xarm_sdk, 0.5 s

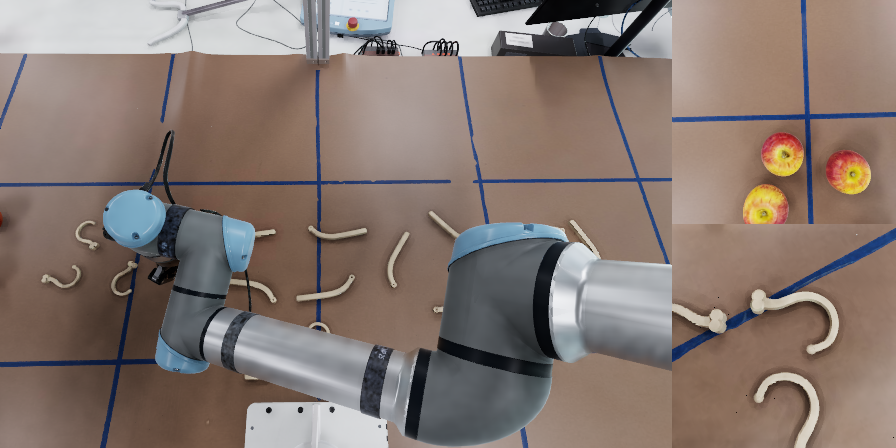R 407 272 33, 7 13 -99, 87 -50 0, 39. L 510 824 269, 5 -1 -100, -4 -100 0, 88. Camera 190 -22 798, 36 -3 -93, -3 -100 2
right.set_servo_cartesian([407.5, 272.3, 33.4, -179.9, -8.7, 60.0])
right.set_gripper_position(380)
left.set_servo_cartesian([509.5, 824.4, 269.5, 179.7, -2.8, -2.2])
left.set_gripper_position(850)

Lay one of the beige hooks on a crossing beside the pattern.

right.set_servo_cartesian([407.5, 273.5, 19.2, -179.9, -8.8, 60.0])
right.set_gripper_position(379)
